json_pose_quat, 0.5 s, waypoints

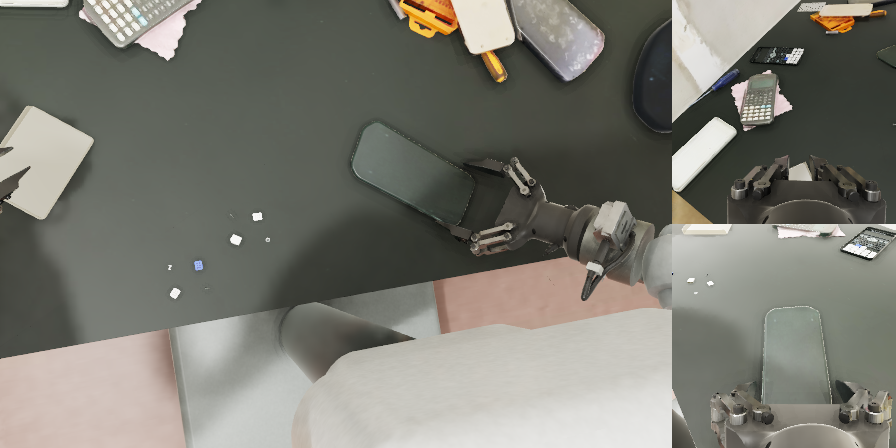R 210 -153 20, 42 57 -71, 81 -59 0, 89. L 297 360 163, 45 -54 -72, -84 -52 -14, 25. Camera 172 188 859, 2 -20 -98, -15 -97 20
{"right": {"position": [0.210, -0.153, 0.020], "rotation": [0.175, -0.824, -0.418, -0.341], "gripper": 0.089}, "left": {"position": [0.297, 0.360, 0.163], "rotation": [0.124, 0.794, -0.476, 0.357], "gripper": 0.025}}

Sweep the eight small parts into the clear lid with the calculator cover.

{"right": {"position": [0.210, -0.152, 0.010], "rotation": [0.175, -0.823, -0.418, -0.341]}, "left": {"position": [0.300, 0.408, 0.108], "rotation": [0.150, 0.628, -0.734, 0.210], "gripper": 0.024}}
